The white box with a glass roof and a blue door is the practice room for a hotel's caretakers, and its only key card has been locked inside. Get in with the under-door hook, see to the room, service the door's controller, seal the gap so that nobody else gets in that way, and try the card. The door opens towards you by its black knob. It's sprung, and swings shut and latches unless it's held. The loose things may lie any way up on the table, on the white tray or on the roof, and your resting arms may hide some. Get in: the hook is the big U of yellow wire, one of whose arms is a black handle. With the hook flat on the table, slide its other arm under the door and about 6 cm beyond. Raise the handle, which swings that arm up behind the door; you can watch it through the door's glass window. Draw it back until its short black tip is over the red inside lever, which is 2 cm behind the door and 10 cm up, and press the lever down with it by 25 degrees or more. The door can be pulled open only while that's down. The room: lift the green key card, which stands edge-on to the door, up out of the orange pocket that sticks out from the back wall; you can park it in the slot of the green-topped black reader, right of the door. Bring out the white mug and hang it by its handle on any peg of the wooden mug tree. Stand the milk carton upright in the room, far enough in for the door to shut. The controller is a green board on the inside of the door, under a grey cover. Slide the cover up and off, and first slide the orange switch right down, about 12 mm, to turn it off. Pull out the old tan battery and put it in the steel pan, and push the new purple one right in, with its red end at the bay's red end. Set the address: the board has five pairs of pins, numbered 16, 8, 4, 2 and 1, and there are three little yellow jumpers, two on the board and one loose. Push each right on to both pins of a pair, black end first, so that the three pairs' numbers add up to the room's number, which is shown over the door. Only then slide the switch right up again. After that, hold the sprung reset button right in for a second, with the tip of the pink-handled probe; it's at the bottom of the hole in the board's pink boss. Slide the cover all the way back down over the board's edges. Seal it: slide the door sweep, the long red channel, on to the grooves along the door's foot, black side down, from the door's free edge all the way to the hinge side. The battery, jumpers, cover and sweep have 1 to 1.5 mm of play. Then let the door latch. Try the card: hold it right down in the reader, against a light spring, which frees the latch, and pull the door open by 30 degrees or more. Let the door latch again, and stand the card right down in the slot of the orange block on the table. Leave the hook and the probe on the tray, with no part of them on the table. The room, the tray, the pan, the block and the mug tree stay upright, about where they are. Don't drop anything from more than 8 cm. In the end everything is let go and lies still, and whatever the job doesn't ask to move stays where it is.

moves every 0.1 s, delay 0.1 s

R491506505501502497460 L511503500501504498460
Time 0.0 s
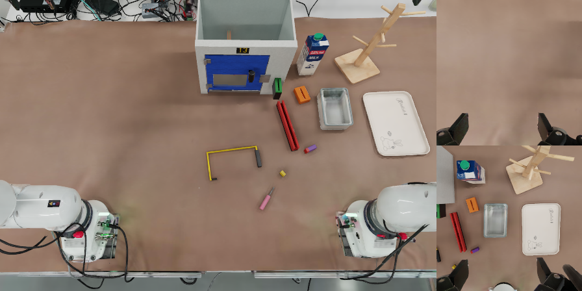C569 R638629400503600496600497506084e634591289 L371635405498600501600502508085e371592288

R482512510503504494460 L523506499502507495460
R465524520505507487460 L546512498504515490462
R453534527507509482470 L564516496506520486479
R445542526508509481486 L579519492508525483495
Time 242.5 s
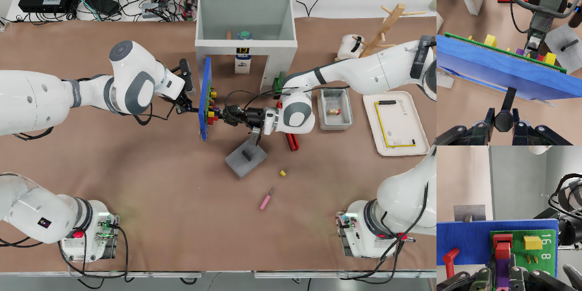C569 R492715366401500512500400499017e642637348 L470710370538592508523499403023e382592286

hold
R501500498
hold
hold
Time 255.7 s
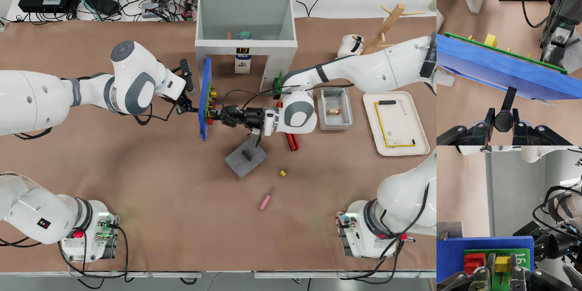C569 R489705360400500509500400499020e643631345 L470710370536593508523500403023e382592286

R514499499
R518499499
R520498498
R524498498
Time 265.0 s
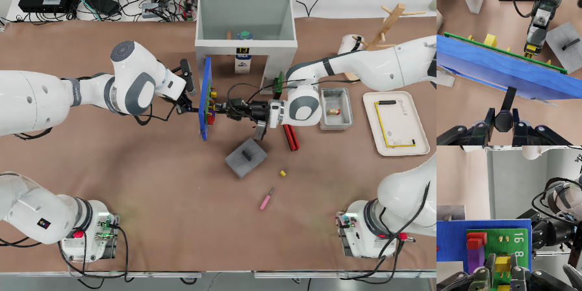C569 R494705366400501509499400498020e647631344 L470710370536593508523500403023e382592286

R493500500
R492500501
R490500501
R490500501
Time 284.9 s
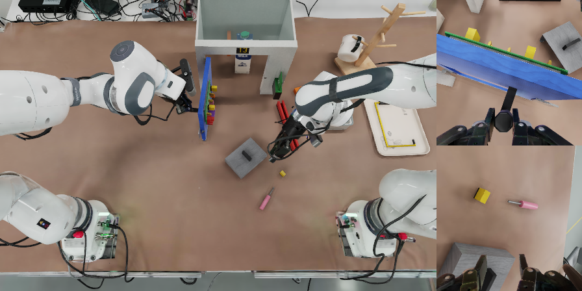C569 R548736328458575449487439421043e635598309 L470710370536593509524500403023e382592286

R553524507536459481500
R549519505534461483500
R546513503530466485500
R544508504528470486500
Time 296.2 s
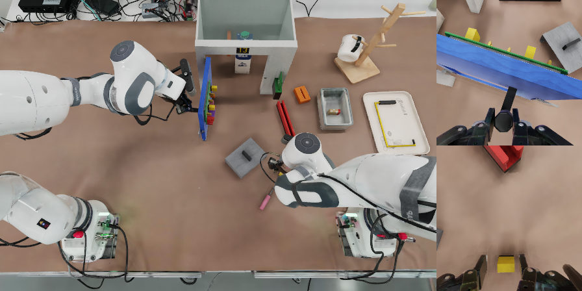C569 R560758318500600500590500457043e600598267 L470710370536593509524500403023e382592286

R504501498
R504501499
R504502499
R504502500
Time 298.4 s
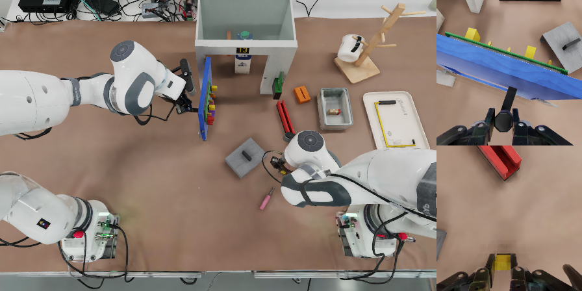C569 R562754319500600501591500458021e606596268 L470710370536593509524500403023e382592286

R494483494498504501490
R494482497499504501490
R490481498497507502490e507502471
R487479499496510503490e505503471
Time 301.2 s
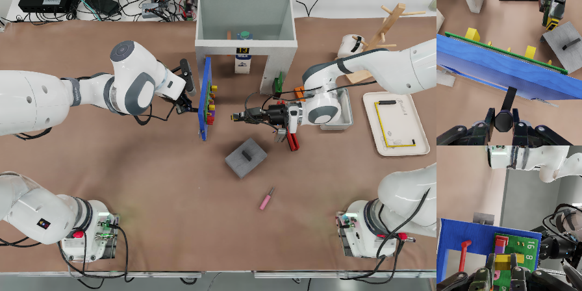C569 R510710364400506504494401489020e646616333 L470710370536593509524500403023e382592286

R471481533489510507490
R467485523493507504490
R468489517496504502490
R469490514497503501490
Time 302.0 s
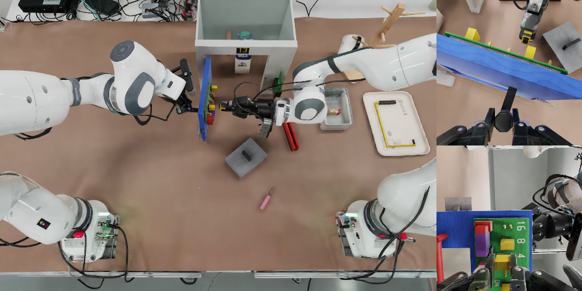C569 R499706370400501509499400498020e643622339 L470710370536593509524500403023e382592286

R492495514499504501490
R492495513499504500490
R492494513499503500490
R492494513499503500490
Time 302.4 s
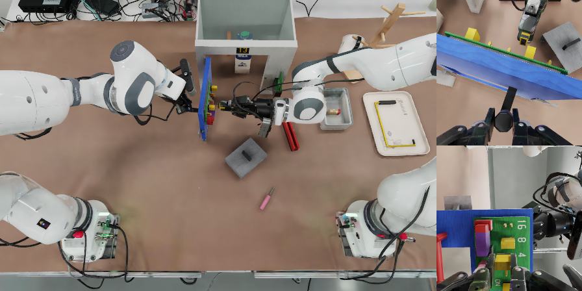C569 R499707370400501510499400498020e643623340 L470710370536593509524500403023e382592286

R492493512500503501490
R492493512499503501490
R492493511499503501490
R492493511499503501490
R492493511499503501490
R492493511499503501490
R492493511500503501490
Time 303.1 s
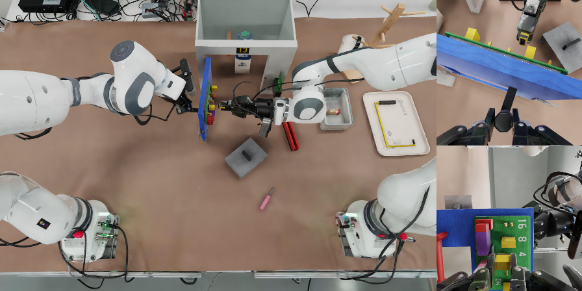C569 R499707370401501510499400499020e643623340 L470710370536593509524500403023e382592286

R492494510
R494496507
R497498505
R499498505
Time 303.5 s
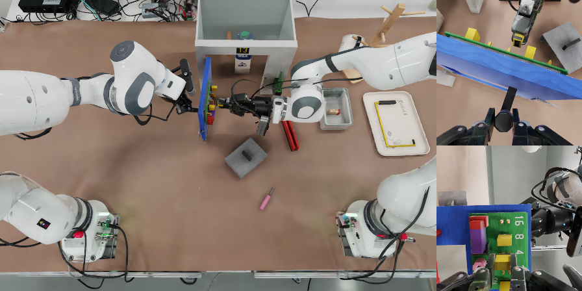C569 R497705372401500511499400499020e642623340 L470710370536593509524500403023e382592286

R499498505
R499498505
R499498504
R499498504
R499498504
R499498504
R499498504
R499498503
R499498502
R499498501
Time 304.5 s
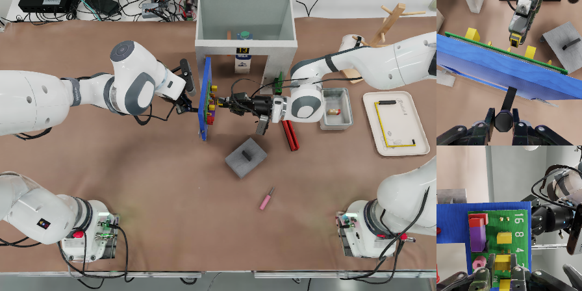C569 R497705373401500512500400499020e642623340 L470710370536593509524500403023e382592286

hold
hold
hold
hold
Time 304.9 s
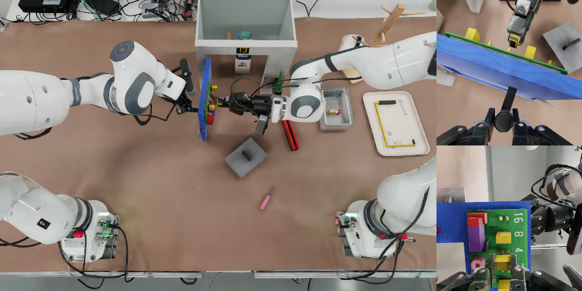C569 R497705373401500513500400498020e641623340 L470710370536593509524500403023e382592286

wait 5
R499500500
R496500500
R495501500
R494501501
R494500501
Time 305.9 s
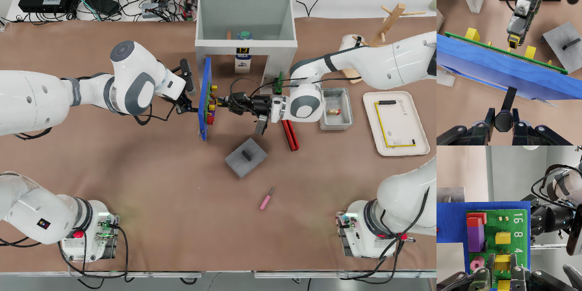C569 R496705373401500512500400498020e641623340 L470710370536593509524500403023e382592286

R494500502
R496501502
R497501502
R498502502
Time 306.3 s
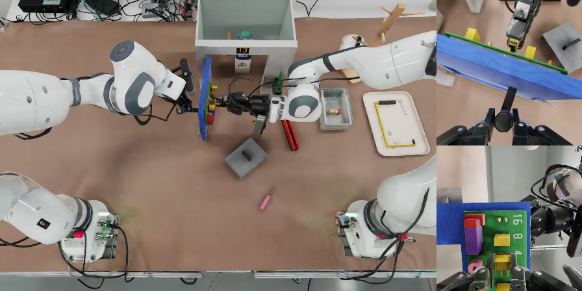C569 R495705373401500512500400498020e640623340 L470710370536593509524500403023e382592286

R499502502
R499502502
R499502502
R499502501
R499502501
R499502501
R499501501
R499501501
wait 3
R500502499
R498502500
R497502500
R495502500
R494502501
R491501501
R489501501
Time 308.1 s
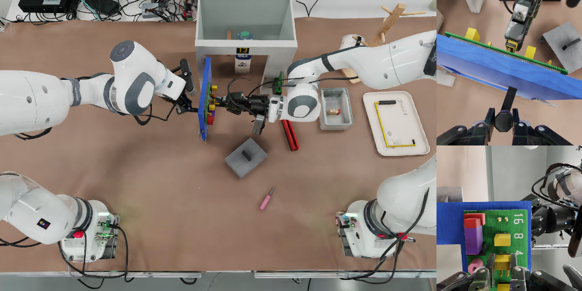C569 R494705374401500513499400498020e638623340 L470710370536593509524500403023e382592286

R488501501
R488500500
R489500500
R490500500
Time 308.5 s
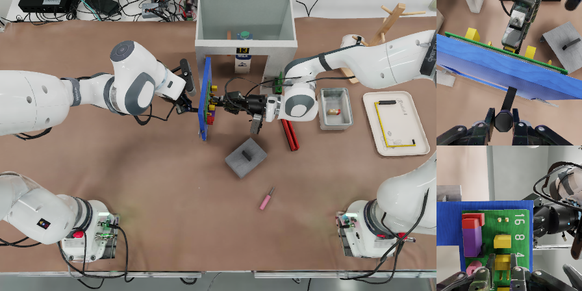C569 R492705374401501513499400498020e637623340 L470710370536593509524500403023e382592286

R492500500
R494500500
R495500500
R496500499
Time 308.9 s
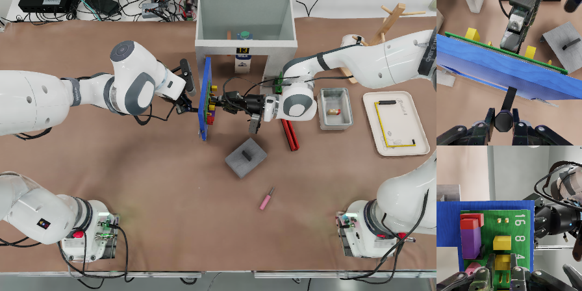C569 R491705374401502512498400498020e636623340 L470710370536593509524500403023e382592286

R496500499
R497500499
R497500499
R497500499
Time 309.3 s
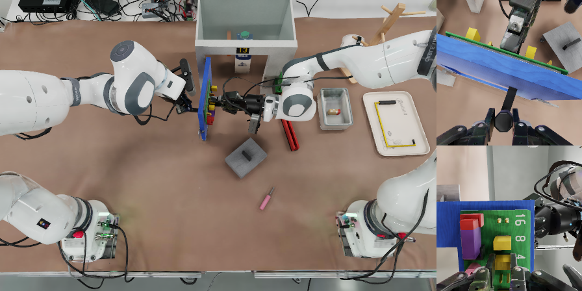C569 R490705374401501512499400498020e636624341 L470710370536593509524500403023e382592286

R497500499
R498500499
L502499498
L502499498
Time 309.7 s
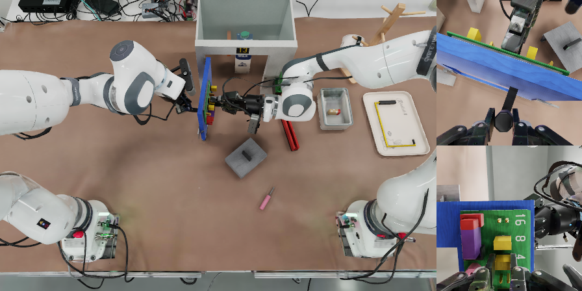C569 R490705374401501513499400498020e636624341 L470710371536593509524500403023e382592286

L502499498
L502499498
L502499498
L502499498
L502499498
L502499498
L502499498
R498500499500500500514 L502499498
R498500499500500500509 L502499498
R498500499499500500509 L502499498
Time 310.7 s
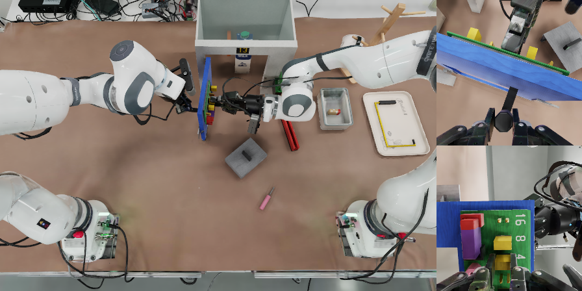C569 R490705374401501513499400498023e636624341 L470710371536593509524500403023e382592286

L501499499
hold
R503502502
R503502502
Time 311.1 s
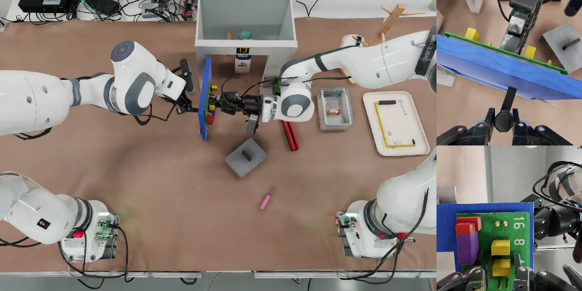C569 R489705374401500512500400499029e636625342 L470710370536593509523500403023e382592286

R503501501
R503501501
R503501501
R503501501
R503501501
R510501500
R517501499
R526500498
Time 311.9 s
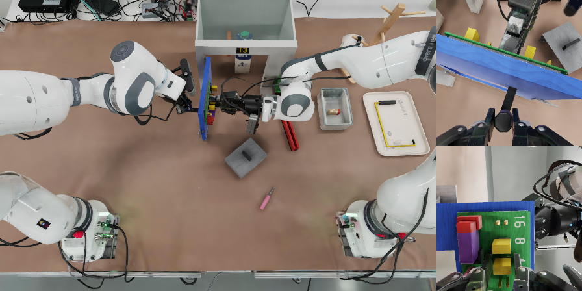C569 R489705374401501513499400499029e636625342 L470710370536593509523500403023e382592286

R533499494
R539494487
R541488481500497500500
R536469468498494499500
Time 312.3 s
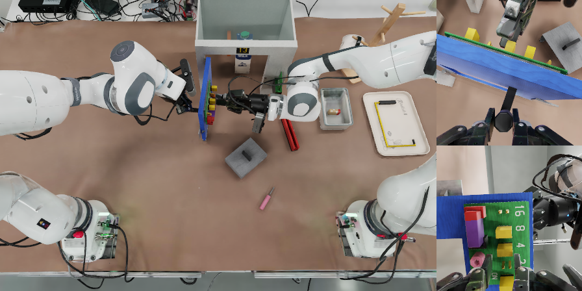C569 R496705376401501516499400501029e642624340 L470710370536593509523500403023e382592286

R531453458495491499500
R525446453493489498500e518442440
R522451451493489495500e513442436
R521463453493490493500
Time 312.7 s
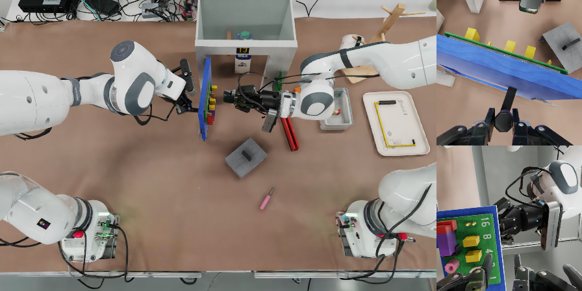C569 R502690370401497512504400507029e651617333 L470710370536593509523500403023e382592286

R519471456493491493500
R518475459493491493500
R517475461492491494500
R516473461490492496471
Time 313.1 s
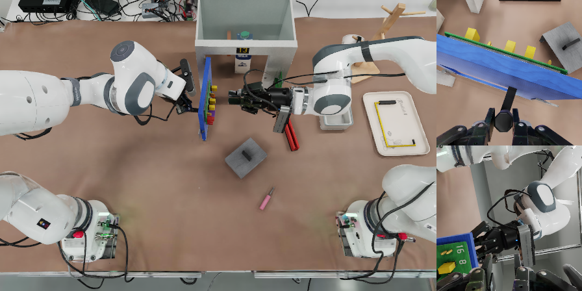C569 R506675359400501506500401513029e657607319 L470710370536593509523500403023e382592286

R516470461489492498471
R514469456486492502472
R514468453483493506488
R513477452480495512500e541526508
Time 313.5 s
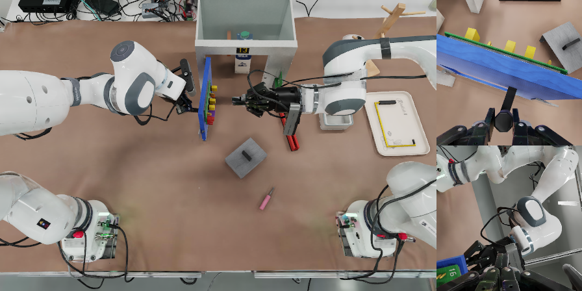C569 R508665350400503500497403523000e665605312 L470710370536593509523500403023e382592286

R512486452478496515500e535529515
R509502456476499519500
R505513459476501522500
R500526467478503522500
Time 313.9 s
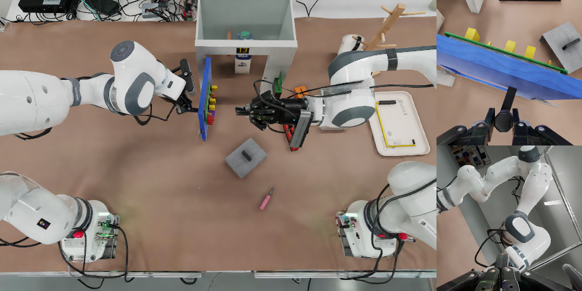C569 R510659338401489499509410542000e672611315 L470710370536593509523500403023e382592286

R497535474480504520500
R495538484486505515500
R495537493490505511500e471527545
R495536503494506508500e474528540
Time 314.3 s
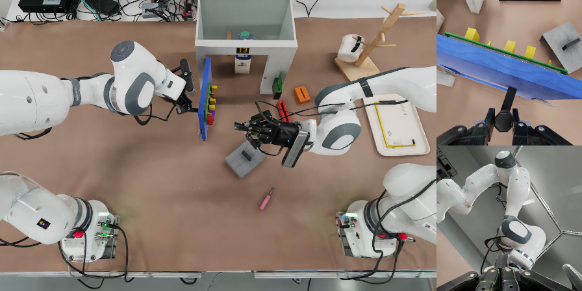C569 R509669332404471506527422556000e667617326 L470710370536593509523500403023e382592286

R496535510497506506500
R496538521501507503500
R496541528505506501500
R495547540511506495500
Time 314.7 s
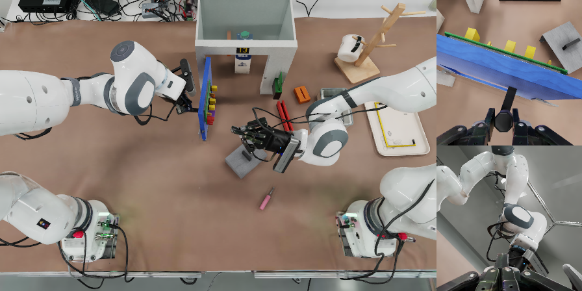C569 R507683337406470516534424555000e659624337 L470710370536593509523500403023e382592286

R495552549517506491500e479515517
R494554557521506487500e478510513
R493555560524505484500
R493556562525504482500
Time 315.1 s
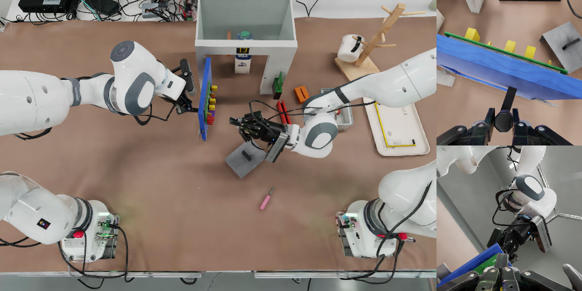C569 R507697353405478521529413540000e654628341 L470710370536593509523500403023e382592286

R492557561526504481500
R491556559525504481500
R491554557525503481500e470516513
R487545547520502485500e472518513
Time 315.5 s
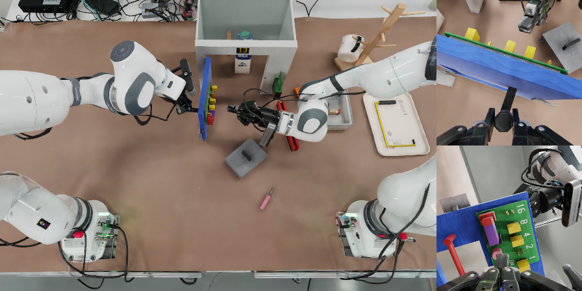C569 R506714373404492525512402517000e647631344 L470710370536593509523500403023e382592286

R484537540517502488500
R478525525511501493500
R473517514506500497500
R470510507
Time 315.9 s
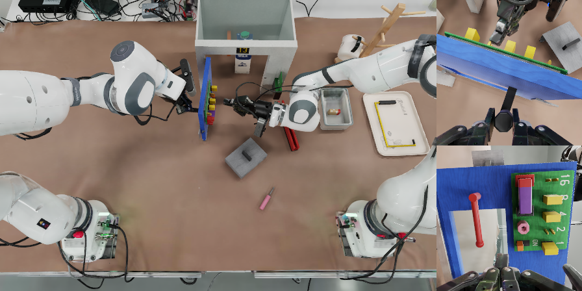C569 R501724385404501527500400501000e639635347 L470710370536593509523500403023e382592286

R471507504
R476503504
R482500504
R490497504
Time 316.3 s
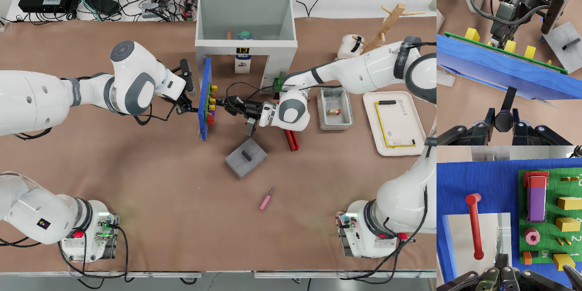C569 R493725386404500527500400500000e634639350 L470710370536593509523500403023e382592286

R495494503
R499492502
R500491501
R500492500e503494497
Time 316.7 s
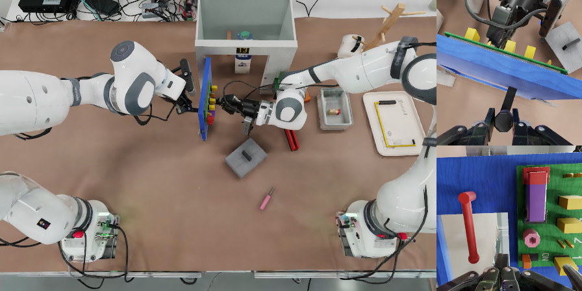C569 R491724387404500527500400500000e632640350 L470710370536593509523500403023e382592286

R501493499e503494497
R502494499
R503495500
R504496500
